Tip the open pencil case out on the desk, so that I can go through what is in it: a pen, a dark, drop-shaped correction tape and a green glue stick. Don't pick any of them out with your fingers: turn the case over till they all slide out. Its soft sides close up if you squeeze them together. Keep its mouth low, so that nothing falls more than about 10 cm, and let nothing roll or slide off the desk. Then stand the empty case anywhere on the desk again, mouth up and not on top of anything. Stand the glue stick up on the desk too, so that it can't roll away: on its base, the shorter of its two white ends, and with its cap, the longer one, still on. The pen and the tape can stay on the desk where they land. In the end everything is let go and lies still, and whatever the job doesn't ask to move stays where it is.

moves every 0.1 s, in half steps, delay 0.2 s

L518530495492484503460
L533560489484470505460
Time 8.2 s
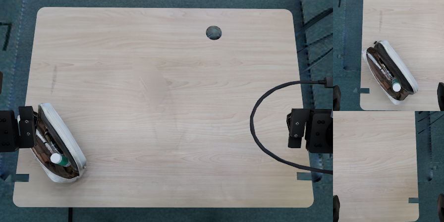C575 R569640283504588547600497497099 L427639284499588547600499504098

L547586482483452513472
L546588476490438523490
L542590471503432534495
L536590471517428541500
L530582470536432545500
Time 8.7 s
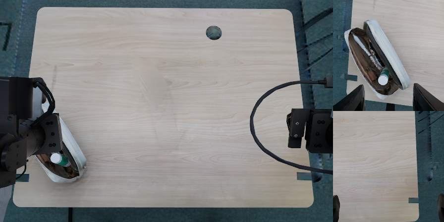C575 R569640283504588547600497497099 L439657281487594532598509515050

L528572474550440546500
L521556482559452539500
L517546491563462533500
L502518502550472522500
L495496508537478511500
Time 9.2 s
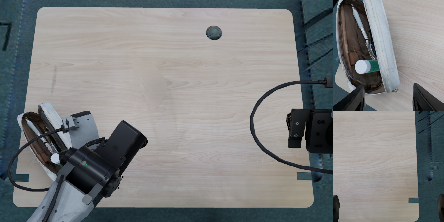C575 R569640283504588547600497497099 L452679272451578538584532543049

L491484515528486504500
L495486510518492503500
L496490506512496503500
L498492506508498503500
L498494504506500502500
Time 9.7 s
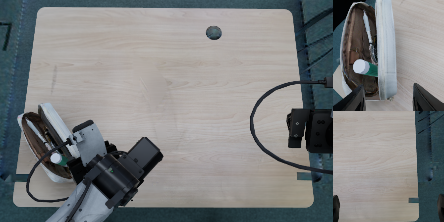C575 R569640283504588547600497497099 L451679272444570544579529555049

hold
hold
hold
hold
L492520503
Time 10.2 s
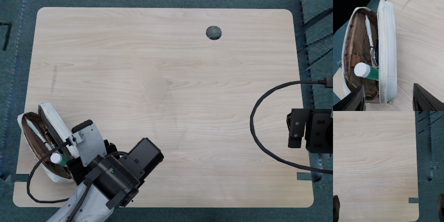C575 R569640283504588547600497497099 L451679273443569545578528556049

L485538507502500500500
L474550506
L466550507498500502500
L466546505
L468540505496504504500
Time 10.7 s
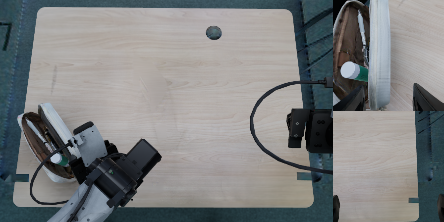C575 R569640283504588547600497497099 L449687275445568548578524557049

L472532504496504504500
L474526502494504504500
L482512501494502504500
L488502501
L492498501
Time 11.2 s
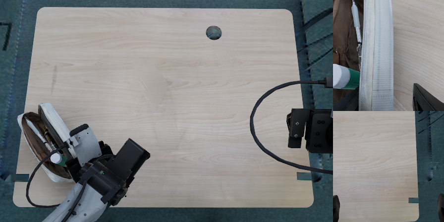C575 R569640283504588547600497497099 L445695275444568548579525557049

L492498501
L492498501
L492498501
L496498500
hold
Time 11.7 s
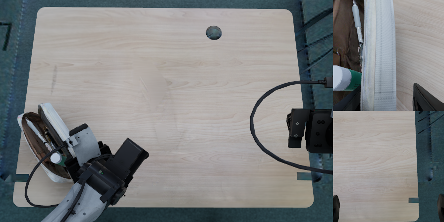C575 R569640283504588547600497497099 L445695276444568547579526556049

hold
hold
L500498500502500498460
L500500500500500500460
L500500500500500500474
